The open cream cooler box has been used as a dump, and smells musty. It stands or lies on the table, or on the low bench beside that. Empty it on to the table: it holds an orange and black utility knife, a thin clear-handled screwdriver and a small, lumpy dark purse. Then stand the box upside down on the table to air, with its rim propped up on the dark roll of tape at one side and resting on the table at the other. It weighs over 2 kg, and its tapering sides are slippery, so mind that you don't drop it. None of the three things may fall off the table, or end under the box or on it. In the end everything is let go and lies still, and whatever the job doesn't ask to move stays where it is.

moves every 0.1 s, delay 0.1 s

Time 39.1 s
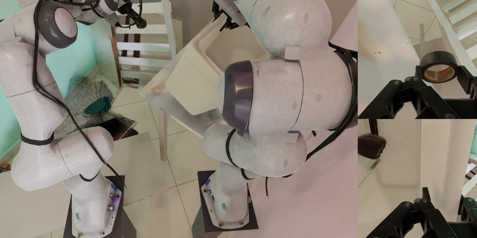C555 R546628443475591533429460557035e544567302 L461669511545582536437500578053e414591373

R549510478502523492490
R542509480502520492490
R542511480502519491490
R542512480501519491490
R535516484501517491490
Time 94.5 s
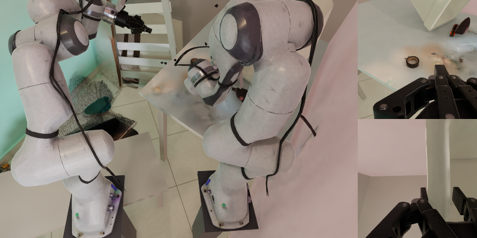C555 R591637439582454533535587534040e552570353 L475671497591542499499500400001e414606384

R494505491
R499503496499499500530
R504502501498499502530
R513501510495499504530
R523502515492500507524
R533502515489501509512
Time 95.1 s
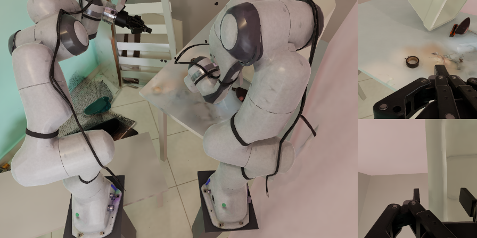C555 R592636445583456535532588535070e552570352 L475671497591542499499500400001e414606384

R537499514488501509500
R536498512487501509500
R534501512487501509500
R533506512487501510500
R533510514487501510500
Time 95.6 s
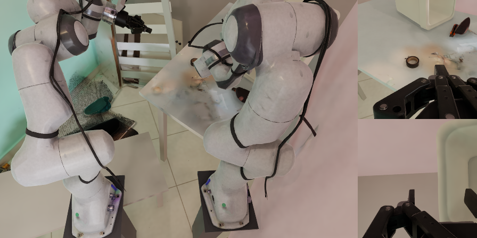C555 R603632454587468538523594526070e553568346 L475671497591542499499500400001e414606384

R533515515486501510500
R532517516486501511500
R530520515487500511500
R527520514487500511500
R525522513487500511500
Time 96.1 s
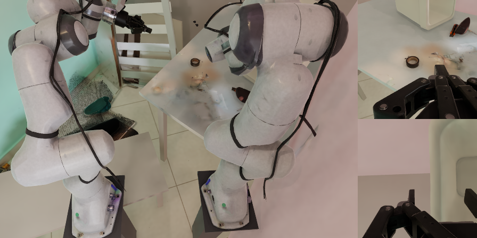C555 R616631465589482541513598515070e556567344 L475671497591542499499500400001e414606384

R524524513487500511500
R520527510489500510500
R516529508490501510500
R512533506490501509500
R510536505490501509500
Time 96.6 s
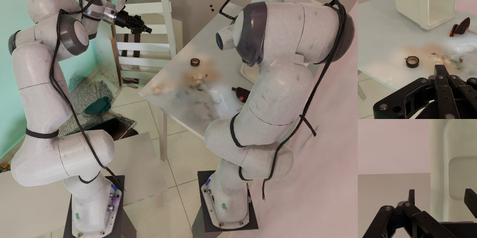C555 R625630472590493543505600506070e558567344 L475671497591542499499500400001e414606384

R509537504490501510500
R509538503490502511500
R506536500492502510500
R505535500492502509500
R504536499493502509500
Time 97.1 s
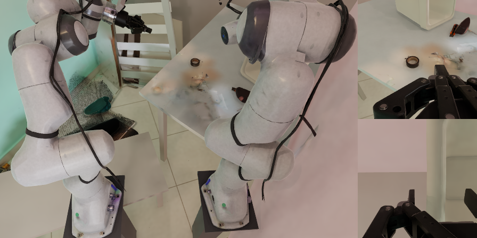C555 R629632475590500544500600500070e560568346 L475671497591542499499500400001e414606384

R504537499493502509500
R505537499492502510500
R505537500492502510500
R504536499492502510500
R502534497493502509500
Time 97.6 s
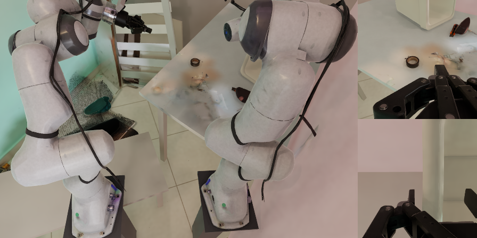C555 R631634478590504544497600497070e562568348 L475671497591542499499500400001e414606384

R499534496494502508500
R497534494495502507500
R497535494495502507500
R500500500500500500500
R500500500
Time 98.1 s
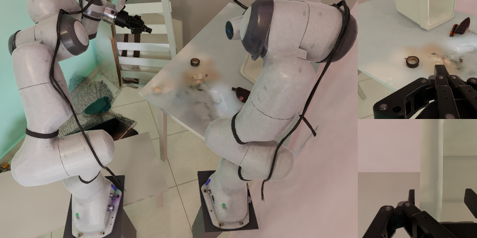C555 R633634479590506544496600495070e563569349 L475671497591542499499500400001e414606384

R499502499
R498514494498500502500
R496521492497500503500
R496523491496500503500
R496522491496500503500
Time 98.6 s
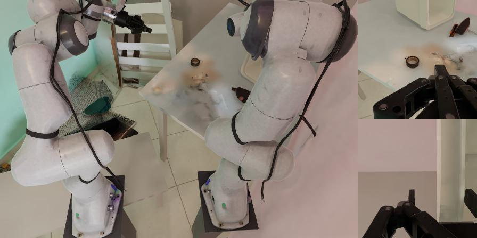C555 R633630481590503544498600497070e563569349 L475671497591542499499500400001e414606384

R497519492497501503500
R498512495
R498506497
R499502499
hold
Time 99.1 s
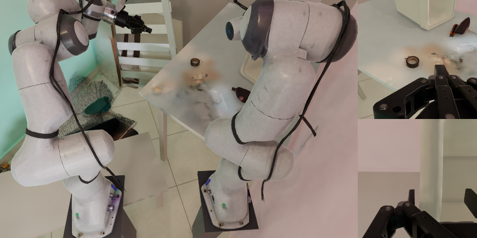C555 R633635479590506544496600495070e563569349 L475671497591542499499500400001e414606384

R499498501
R499498501
R499497502
R499497502
R499497501
R500497501
R500498501
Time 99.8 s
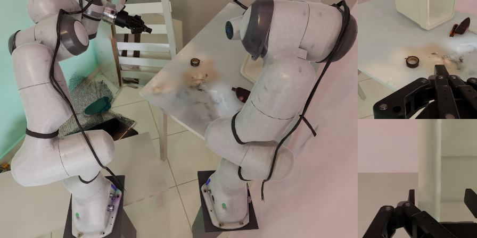C555 R633635479590506543495600495070e563569349 L475671497591542499499500400001e414606384

hold
hold
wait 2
R500499500499496502500
R501497500498493503500
R502495500497489505495
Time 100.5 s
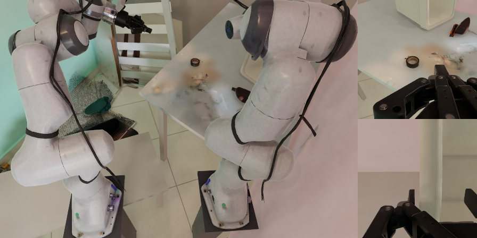C555 R632636480589509545493600494070e563569348 L475671497591542499499500400001e414606384

R505490498497486506495
R506487496497485506492
R506486494497485505500
R504490494498489503500
R502494494498493501500
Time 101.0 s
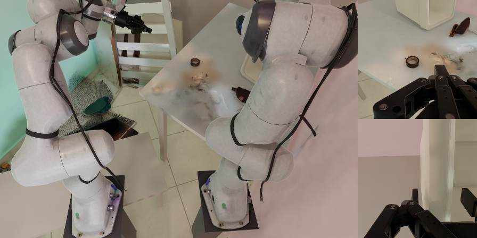C555 R633633480579519558485598489062e562567343 L475671497591542499499500400001e414606384

R500498495499496499460
R499500497499497498460
R500501496500498498460
R500500496500498498460
R502496497501499498465
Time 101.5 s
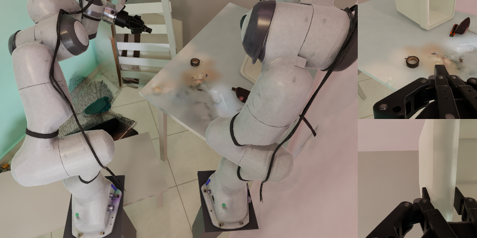C555 R632633480578520560485598487036e562567342 L475671497591542499499500400001e414606384

R502496497501499498465
R502496497501499499465
R502496497
R502496497
R502497497
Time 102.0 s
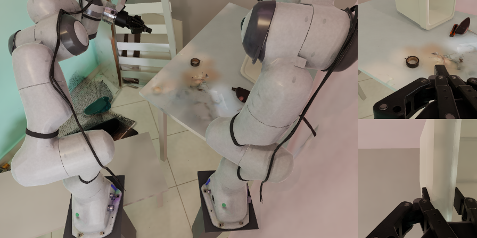C555 R632633480577519561486598487036e561567341 L475671497591542499499500400001e414606384

R502497497
R503492497
R503487497
R505482500500501501490
R507478503499501501490
R510473508498501502490
R513470514497501503490
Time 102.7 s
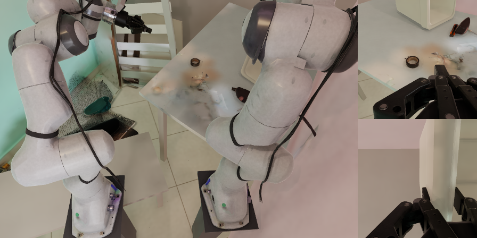C555 R634633479576520561485598486036e562566341 L475671497591542499499500400001e414606384

R515468520497501504490
R517467525497501504490
R519468531497500505490
R521469536497500505490
R524470541497500505490
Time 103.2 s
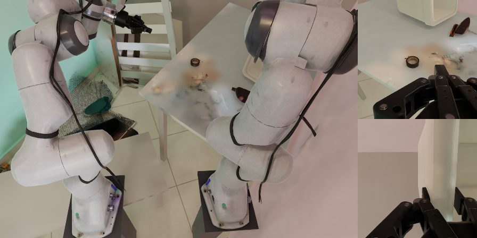C555 R639629480576529558479596479036e563567341 L475671497591542499499500400001e414606384

R526471543497500506490
R526473543497499506490
R525475541498499505490
R522477538499499504490
R516481532500499503490
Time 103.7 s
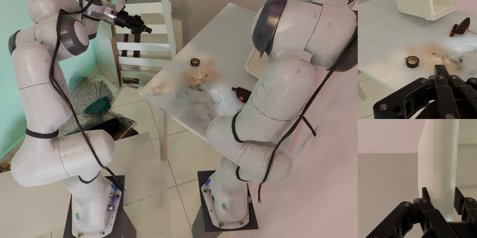C555 R647624487574539555472592473036e568569346 L475671497591542499499500400001e414606384

R514482530
R513483529501499503490
R513483528
R513484528501499503490
R513484528
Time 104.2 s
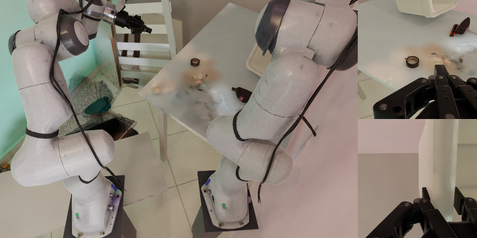C555 R650622491573542554470590470036e571571350 L475671497591542499499500400001e414606384

R513484528501499503490
R512485527
R510486525
R507487523
R506487521
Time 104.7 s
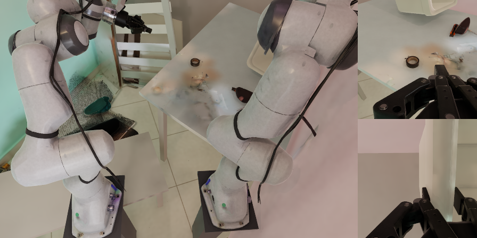C555 R652621493572544554468590469036e573572352 L475671497591542499499500400001e414606384

R505488520
R504488519
R503489517
R501490513
R499491509
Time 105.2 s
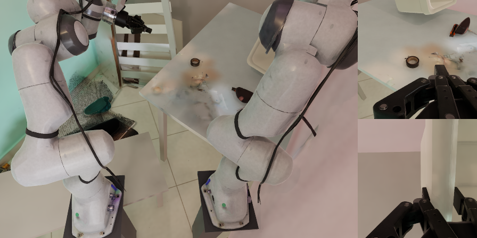C555 R654620497571545554467589470036e575573354 L475671497591542499499500400001e414606384

R498492504
R497492501
R497493500
R497493499
R497493499
R501485503499500500490
R505478507498500501490
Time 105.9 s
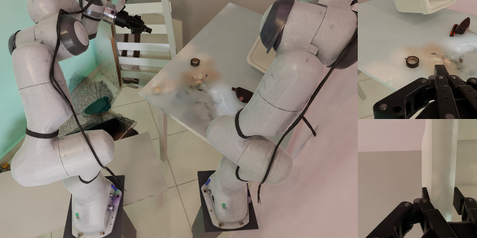C555 R655620498571545554467589470036e576574355 L475671497591542499499500400001e414606384

R509471510498500502490
R513465512498500502490
R516458512
R518451512499500500490
R515442513
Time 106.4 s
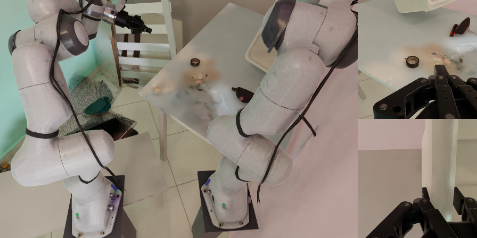C555 R656617502567553552460585465036e578576358 L475671497591542499499500400001e414606384

R511433514501500497490
R496436520503500495490
R482442525504500495490
R478453524504500495490
R471463527504500495490
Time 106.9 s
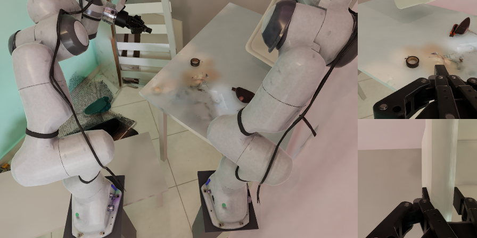C555 R654607508566556550458583463036e579579363 L475671497591542499499500400001e414606384

R468469528504501494490
R469470527505502494490
R469469528505502492490
R470467528506502492490
R476465525506502491490
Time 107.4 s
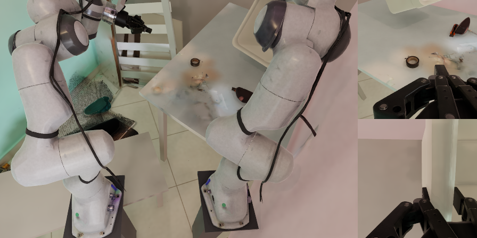C555 R638610518566557549457582463036e577582369 L475671497591542499499500400001e414606384

R479465523507502491490
R480466522507502490490
R480468522507502490490
R479470522507502489490
R477471522507502489490
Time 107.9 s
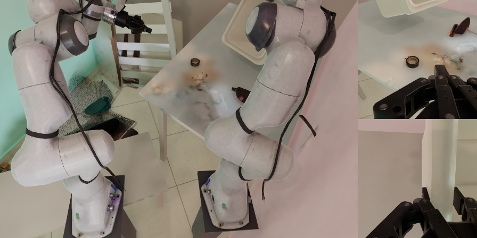C555 R626612526567555550458583465036e574587375 L475671497591542499499500400001e414606384

R476472522507502489490
R476472522507502489490
R477471522507502489490
R480473520507502489490
R483475517508502488490
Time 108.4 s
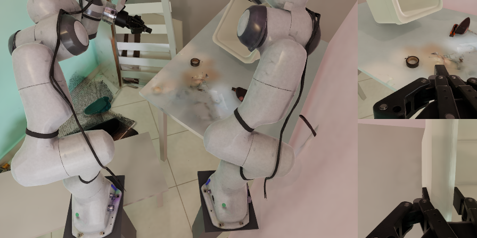C555 R614617533568553550459585466036e570591381 L475671497591542499499500400001e414606384

R490479511508502488490e483503506
R496485504508502489490e485497500
R500490500507502490490
R501496497506501491490
R500502493506500491490
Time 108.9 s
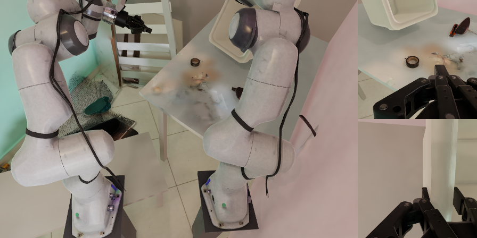C555 R609618536572548550462588470036e566593384 L475671497591542499499500400001e414606384

R498507490506500491490
R492512482506500491490
R486517475506500490490
R481521468506500490490
R478524464506500490490
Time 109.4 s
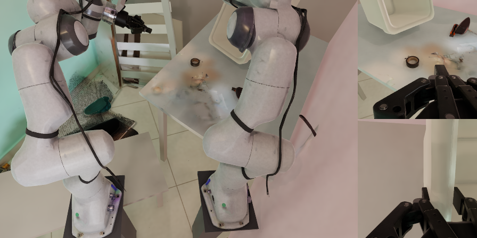C555 R604621535575538553469592477036e563590381 L475671497591542499499500400001e414606384

R478525461505500491490
R479526459505500491490
R487522465503500493490
R489522466503501494490
R493520468502501494490
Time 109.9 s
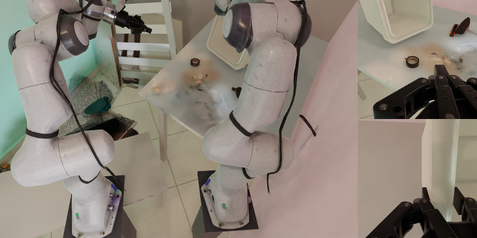C555 R594626528577529556477596483036e559584376 L475671497591542499499500400001e414606384

R494519469502501494490
R495518469502501494490
R496517471502501494490
R498516472501502495490
R502513475501502495490
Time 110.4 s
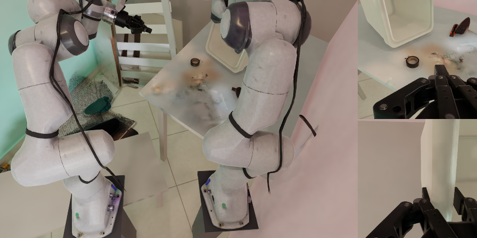C555 R589629524578524557480597486036e557582373 L475671497591542499499500400001e414606384

R503512476500501495490
R503511476501501495490
R503511476501501495490
R502511475501501495490
R504509477500501495490
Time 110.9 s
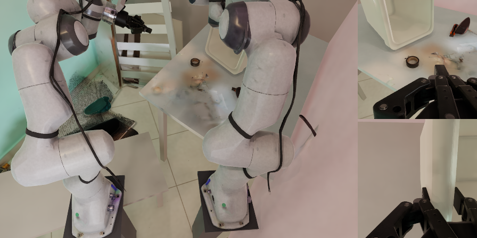C555 R586632522579521558482598488036e556581372 L475671497591542499499500400001e414606384

R506508478500501496490
R508507480500501496490
R509506481500501496490
R509505481500501496490
R510505481500501496490
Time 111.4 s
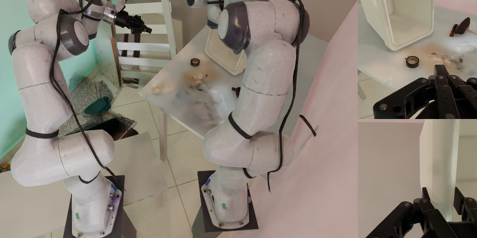C555 R585632521579520558483598488036e555581372 L475671497591542499499500400001e414606384

R510505482499501497490
R510504484499501497490
R508504488499501497490
R505504493
R503504496
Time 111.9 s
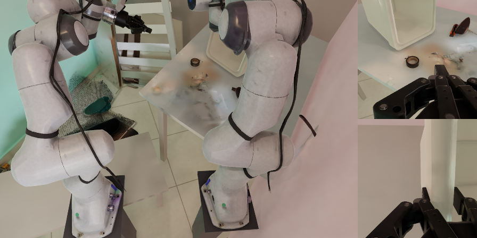C555 R587633517580519558485598489036e555579369 L475671497591542499499500400001e414606384

R501503498
R500503499
R500502500
R500502501
R499502502
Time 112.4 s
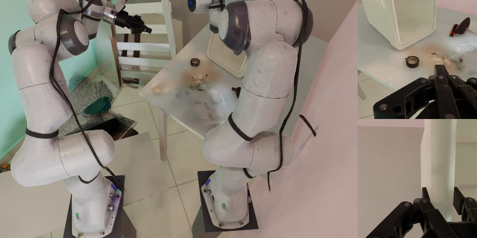C555 R588633516580518557486598489036e555579369 L475671497591542499499500400001e414606384

R499502502
R497501505499502500490
R495501507499503500490
R493500509499505500490
R492500510499504501490
R491503512499504501490
R490505514499504502490
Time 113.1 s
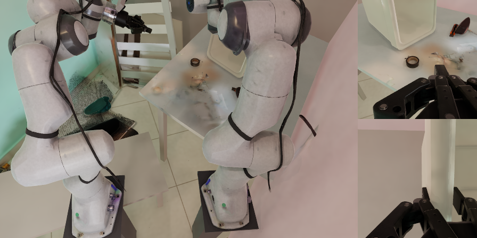C555 R588633516582517555487599490036e554579370 L475671497591542499499500400001e414606384

R490507515499504502490
R490508515499503502490
R491508514498502502490
R492508513498502502490
R493508512498501502490
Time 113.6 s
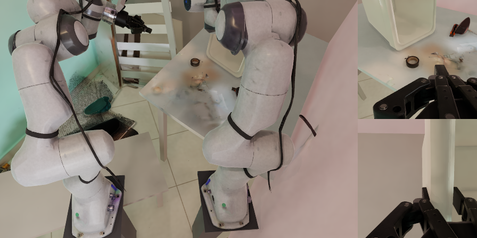C555 R587633517584516552487599490036e553581372 L475671497591542499499500400001e414606384

R493508512
R493508511
R494508511
R495508509
R496508507
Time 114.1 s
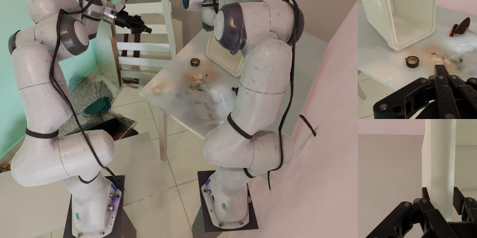C555 R586633518585517551487599490036e553582374 L475671497591542499499500400001e414606384

R497508505
R498508503
R498508503
R498508502
R498508502
R497513501500499501490
R496519500501499500490
R495527499503499498490
R494534497504499497490
R494534497504499497490
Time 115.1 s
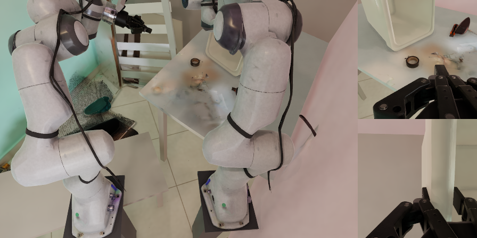C555 R585633519585515551488599491036e553583375 L475671497591542499499500400001e414606384

R495533497502499498490
R494532497
R495530497
R490528493502498498490
R485526489504498496490
R481524485505498495490
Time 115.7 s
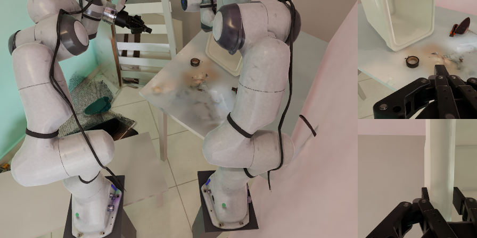C555 R585633519585512551490599493037e552584375 L475671497591542499499500400001e414606384

R476522481506498494490
R471521477506498493490
R468520474506498493490
R465518472507497493490
R465517471507496493490
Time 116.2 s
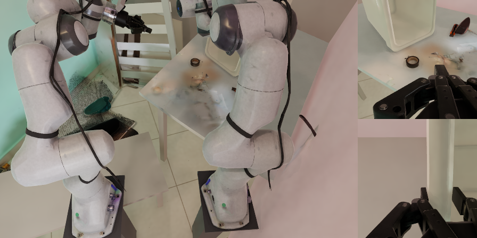C555 R582632517587506549495600497040e550584375 L475671497591542499499500400001e414606384

R459517465509496490490e483492488
R453516458510496488490
R454517459508496490490
R460517463507494492490
R464518465506494492490
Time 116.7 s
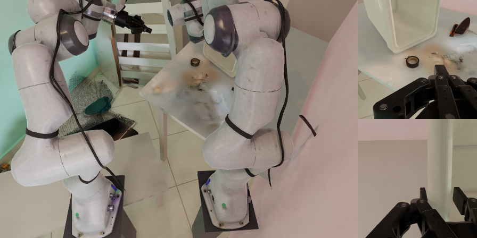C555 R572631510587491548507600506042e545584374 L475671497591542499499500400001e414606384

R465520464506493492490
R464521462507493492490
R463522461507493492490
R463522460507493492490
R464523460507493492490
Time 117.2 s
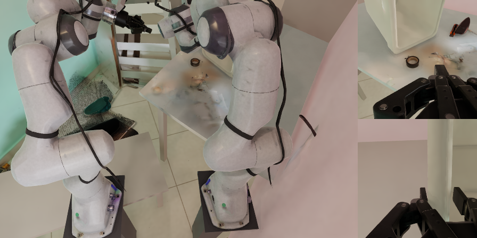C555 R561631502586479547517598514042e541583373 L475671497591542499499500400001e414606384

R465525460507493491490
R465527460507493491490
R466529460507494491490
R468531461508494490490
R470532462508494490490
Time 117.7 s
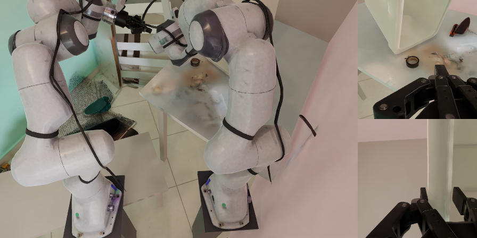C555 R549633491581466547526594523040e535585373 L475671497591542499499500400001e414606384

R472533463508494490490
R475534464508494490490
R478535465508494490490
R481535467508494490490
R484536469508494491490
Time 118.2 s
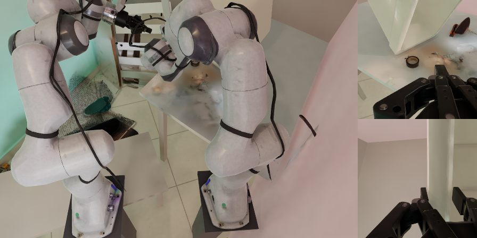C555 R536638480575451544537587532040e528590376 L475671497591542499499500400001e414606384

R488535472507494492490
R492534475506495493490
R497531479505495494490
R504526486503496496490
R507523489503496497490
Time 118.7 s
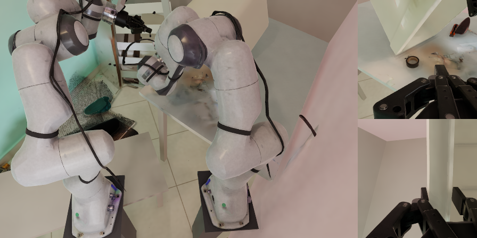C555 R527644472569441542545580539039e522596378 L475671497591542499499500400001e414606384

R509520492502496498490
R510519493502497498490
R510518493502497498490
R509519493502497498490
R509519492502497498490
